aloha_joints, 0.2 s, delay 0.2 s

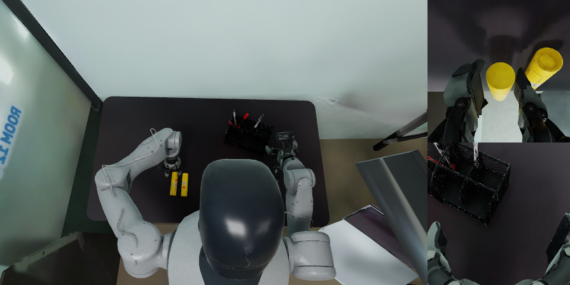R joints -90 -79 94 -126 -76 -4 64, 453 -247 196, 80 13 -59, 15 -99 -1, 121. L joints 21 -53 1 -71 -2 32 -83, 337 249 35, -42 1 -91, 0 -100 0, 32. Camera 29 35 1310, 36 2 -93, 3 -100 -1
[0.359, -0.920, 0.010, -1.243, -0.041, 0.560, -1.449, 0.26, -1.564, -1.384, 1.637, -2.203, -1.321, -0.071, 1.114, 1.00]

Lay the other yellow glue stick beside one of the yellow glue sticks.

[0.321, -0.941, 0.115, -1.207, -0.148, 0.543, -1.370, 0.37, -1.564, -1.384, 1.637, -2.203, -1.321, -0.071, 1.114, 1.00]
